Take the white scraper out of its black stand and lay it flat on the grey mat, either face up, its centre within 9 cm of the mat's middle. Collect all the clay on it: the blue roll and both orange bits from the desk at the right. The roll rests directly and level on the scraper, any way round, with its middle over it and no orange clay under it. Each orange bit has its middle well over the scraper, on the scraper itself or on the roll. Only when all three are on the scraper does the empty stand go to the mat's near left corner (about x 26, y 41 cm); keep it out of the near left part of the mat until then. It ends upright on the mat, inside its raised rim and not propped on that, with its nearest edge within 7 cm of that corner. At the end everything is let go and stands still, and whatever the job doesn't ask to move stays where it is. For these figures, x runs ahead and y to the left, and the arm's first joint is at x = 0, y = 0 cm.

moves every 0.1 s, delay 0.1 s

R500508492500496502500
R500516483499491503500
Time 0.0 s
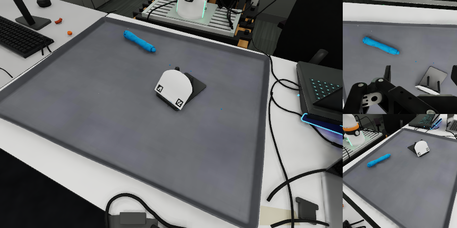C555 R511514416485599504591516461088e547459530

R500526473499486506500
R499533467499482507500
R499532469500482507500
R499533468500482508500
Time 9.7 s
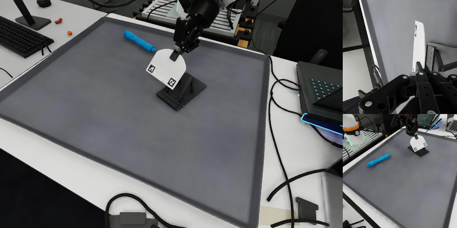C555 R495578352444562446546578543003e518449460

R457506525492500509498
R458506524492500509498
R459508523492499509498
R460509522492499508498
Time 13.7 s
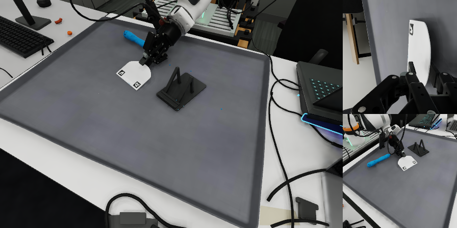C555 R472598370436545437532589531026e504457449

R512493513
R511492513
R509491511
R507490509
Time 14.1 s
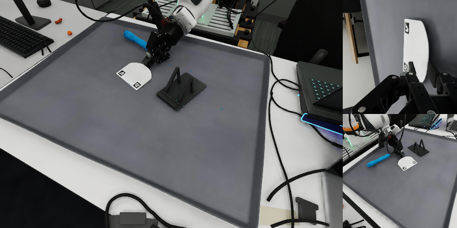C555 R474599372436545437532589531026e505456449

R505490507
R504490506
R504491505
R503493504
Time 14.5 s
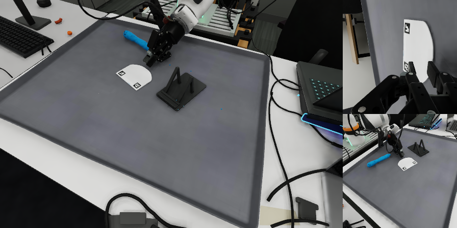C555 R475597373436544438532590531026e507455450

R502496502
R500499501
hold
R499503499
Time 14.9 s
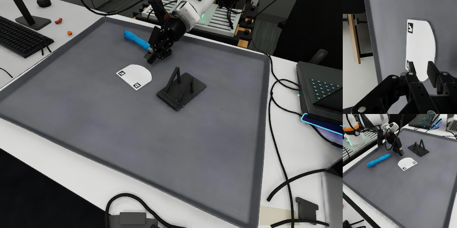C555 R476595374435544438531590530026e508454451

R499503499
R499503499
R499503499
R499503499
R499503499
R499503499
R499492500505501502500
R498481502509502504500
R494464510516502507500
R493448516520501509500
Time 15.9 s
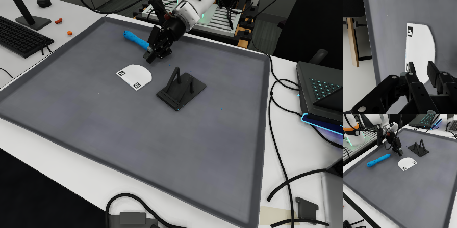C555 R474595375433545442531589533026e510453453

R491443522522501508500
R491444528522501508500
R490455534523502505500
R490466537524504503500
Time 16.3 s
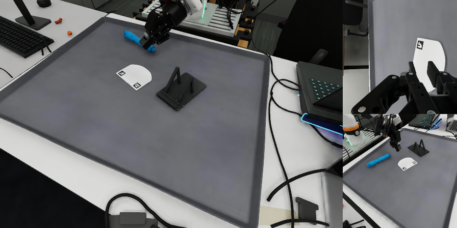C555 R472582379428552455527582550026e519447466

R490477538524505498500
R491484537524506494500
R491492537522506489535
R492497536520506487535
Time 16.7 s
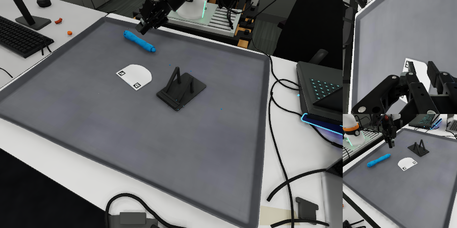C555 R469577391426564478536565566028e527444478

R492502534517505483532
R493506532514505480523
R492509529511504478514
R492510527509503477505
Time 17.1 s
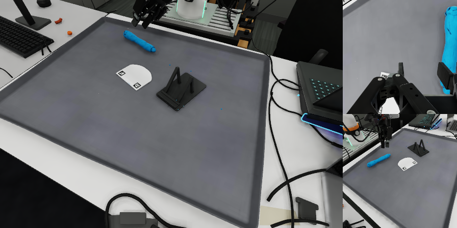C555 R467579402439579496554546571060e527444482

R492510524506502477500
R492509521503501477500
R492509517501501477500
R492508515499500477500
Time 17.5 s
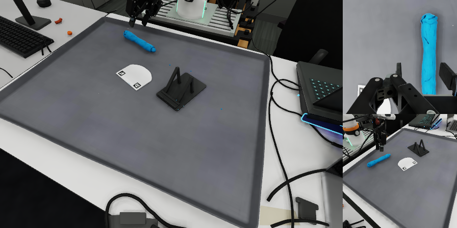C555 R464583410457590505566528569060e525444483

R493508512498499478500
R493508508497498479500
R495505503496496486500
R495505500496496488500
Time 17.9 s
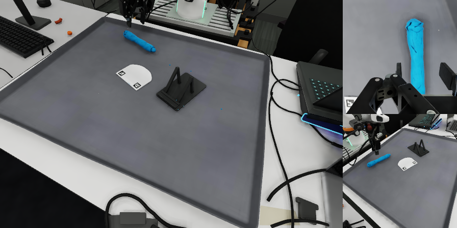C555 R462586417480598506574511566060e521444485

R494504498496496490500
R494503497496496491500
R492502497496497492500
R490501497497497493500
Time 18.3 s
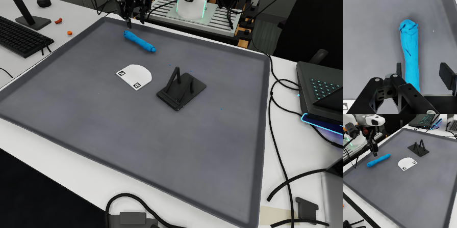C555 R462588419490599504575505565060e519444485

R490500495497497494500
R490500496498497494500
R490500497498497493500
R491499496499496495500
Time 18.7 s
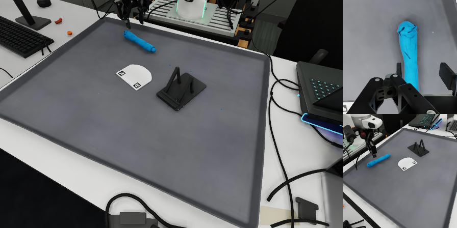C555 R461590420497600501576501565060e517444485

R491497495499496497500
R493497494499496499500
R494496493499497499500
R494496494499497499500
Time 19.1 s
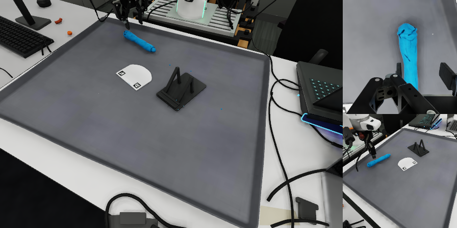C555 R460590420500600501576499565060e516444484

R494496494499497500500
R494496495
R496498496
R499499498
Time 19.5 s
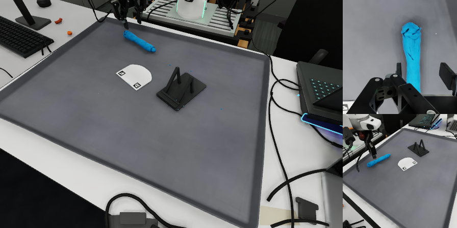C555 R459589419500600500574500567060e516444484

hold
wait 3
R506504495500497500500
R512508489500494500500
R514516487500493500500
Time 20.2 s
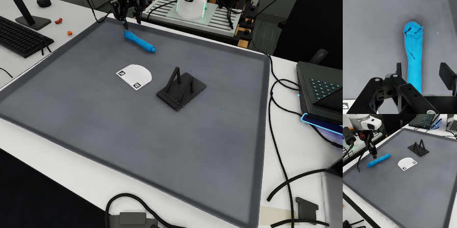C555 R460589418500600501573499569060e515444482

R513522487499494500500
R508525488499495501500
R505526490499496501500
R502520492499497502500
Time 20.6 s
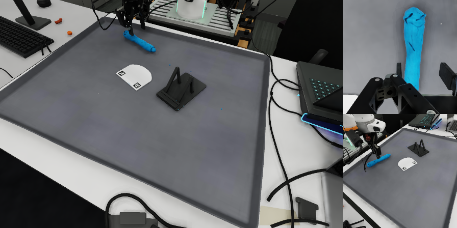C555 R464595415502600501569498573060e514445477

R501517493499498502500
R499514493
R499511494
R499510494
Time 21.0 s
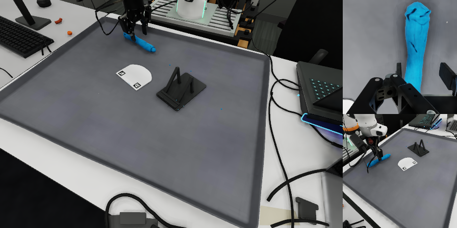C555 R465599415501600502568498574060e512446473

R499510495
R499509495
R499510495
R499510495
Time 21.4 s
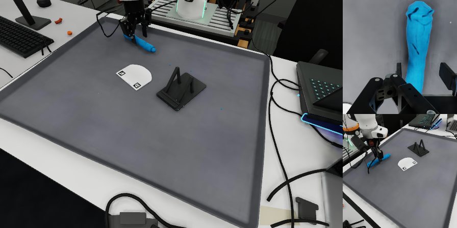C555 R465601414501600502568497574060e511447470

R499508495
R498506495
R498503495
R499502495
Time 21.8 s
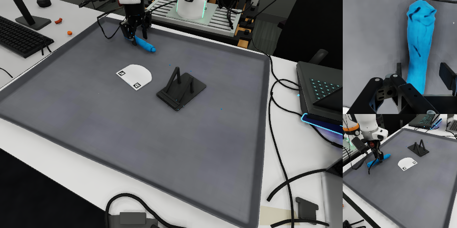C555 R464603414501600502568497574060e510448468

R499501496
R499501496
R500501497
hold
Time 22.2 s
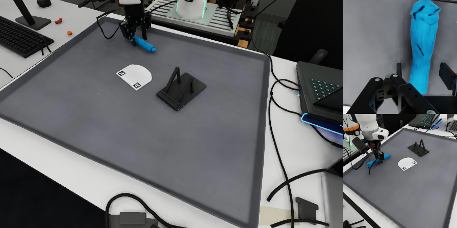C555 R464604413500600501567499574060e510448467

hold
R500500502
R500500503
R500500503
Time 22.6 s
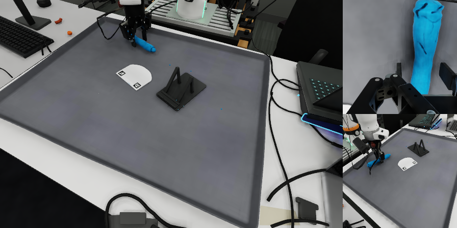C555 R464604413500600501567500574060e510448467

R500499503
hold
hold
hold
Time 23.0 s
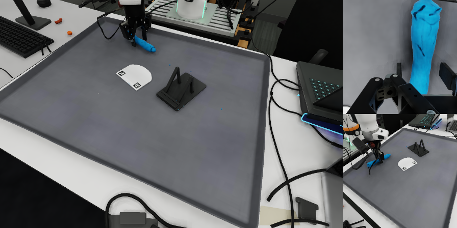C555 R464604413500600501568499574060e509448467

hold
hold
R500498500499499500460
R500498500499499500460
R501498500500500500460
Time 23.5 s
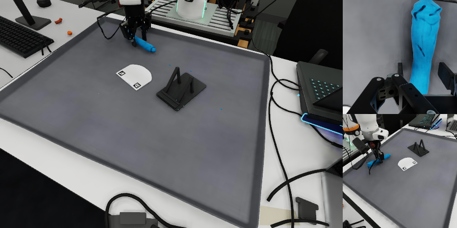C555 R464604413500600500567500574047e510448467

R501499500500500500460
R501499500500500500463
R501500500500500499472
R501500500500500499479
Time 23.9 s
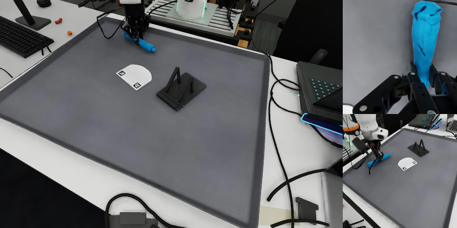C555 R464604413500600500567500574021e510448467

R501500500500500499480
R501500500500500500480
hold
R501490500
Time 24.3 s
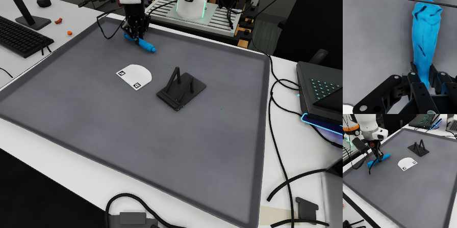C555 R464604413500600500567500574021e510448468

R501479500
R502468485
R503460471501502500490
R504465458501504500490
R504474450501504501490
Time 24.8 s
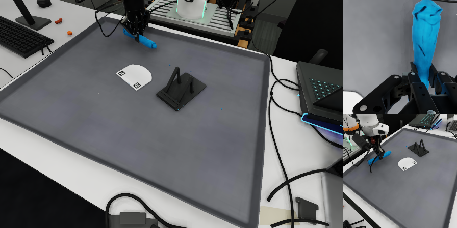C555 R465595408501600499567500574021e513446472

R504485450502504501490
R504493449502504501490
R503498448503505500490
R501500448503505500490
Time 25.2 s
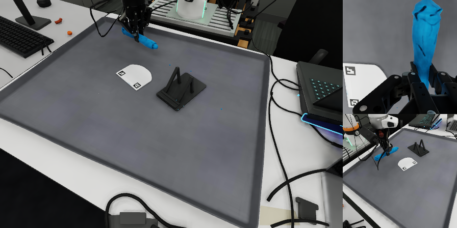C555 R468590395500600497568502573021e514446470

R501502446503505500490
R502502444503505500490
R503503444503505500490
R503512452503505500490
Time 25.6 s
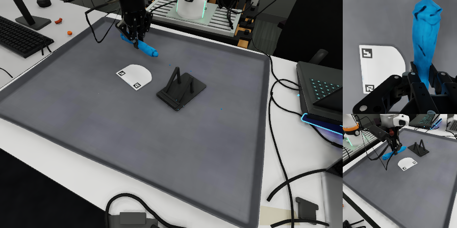C555 R469588381500600498569502572021e512449463

R501522461503505500490
R499522474503504499490
R498524479503504500490
R498522480502504500490
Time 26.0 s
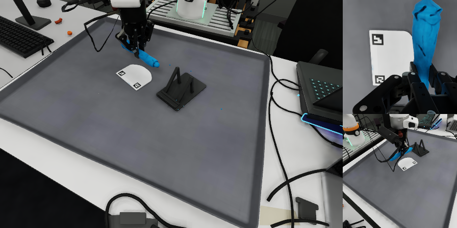C555 R470591374500600499570501571021e511451457

R498517482501504500490
R499518483501503501490
R498518484500503501490
R498516486500503501490
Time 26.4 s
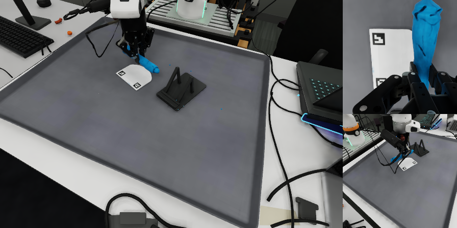C555 R470596372501600500571499571021e509454452

R498516487500503501490
R498516488500503501490
R497515488500503502490
R497516489500503502490
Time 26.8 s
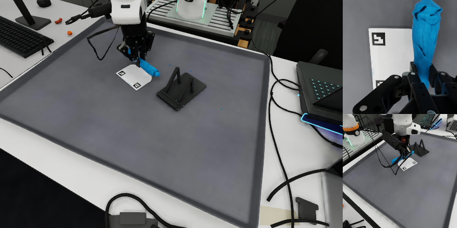C555 R470598371501600501571499571021e509455450

R497516489500503501490
R498513489500503501490
R498511489500503501490
R497508489500503501490
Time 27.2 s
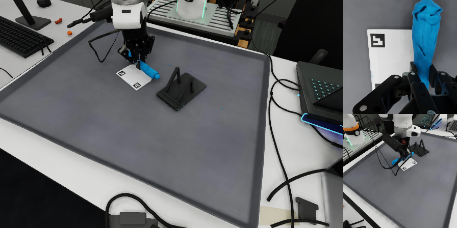C555 R470600371501600501571498570021e508456449

R497507490499503502490
R497506490499503502490
R497507491500503501490
R498507492
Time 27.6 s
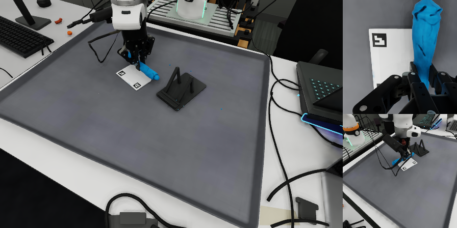C555 R470601371501600500572499570021e508456448

R499505494
R499503496
hold
R498499501
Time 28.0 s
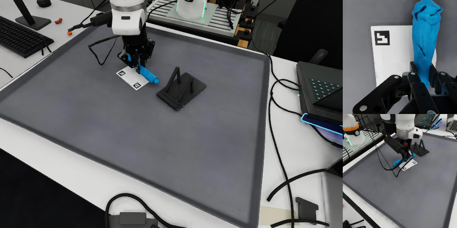C555 R470603368501600500573499568021e507458446

R498498502
R499498503
R500498502
R500498502
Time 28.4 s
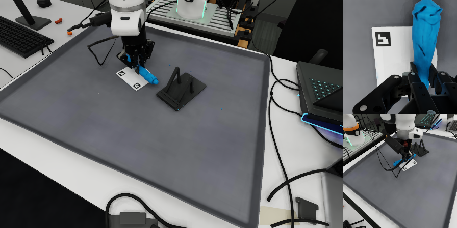C555 R469603368501600500573499568021e507458445

R501498502
R501498502
R501498502
R501498502
R500498502500499501525
R500498502500499501525
R500498502500499500525
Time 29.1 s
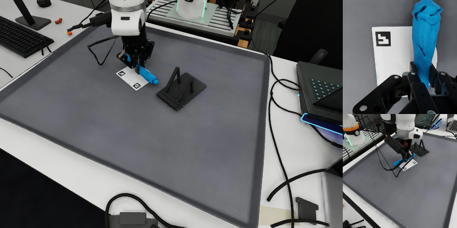C555 R469603368500600500573500569025e507458445

R501499503500500500517
R501501504500500500508
R502502504
R501502503
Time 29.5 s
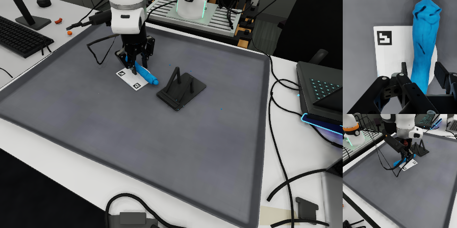C555 R469602368500600500573500569046e508458446

hold
hold
hold
hold
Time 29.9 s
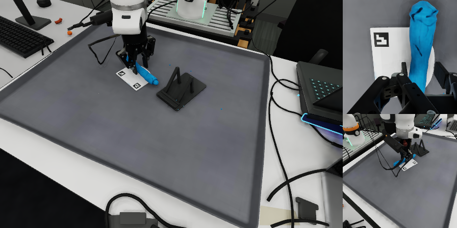C555 R469602369500600501573499569046e508457447

R499488499
R499476499
R490470508501499501500
R481468520502498502500
R476472527503498502500
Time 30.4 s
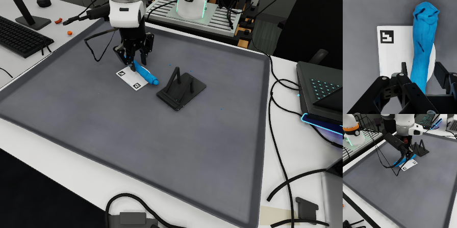C555 R467597369498600499572501570046e509456449

R471482533504497503500
R468490536505495503500
R465497538505494503500
R473500531504494502500
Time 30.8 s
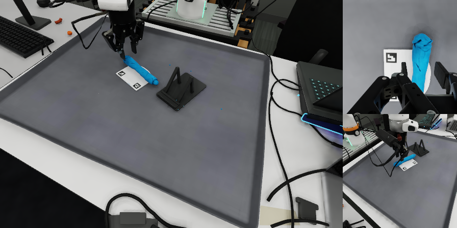C555 R459591377494600502571503571046e509452455

R472501530504494502500
R470500529504493503500
R466500531503493503500
R471499526502494503500
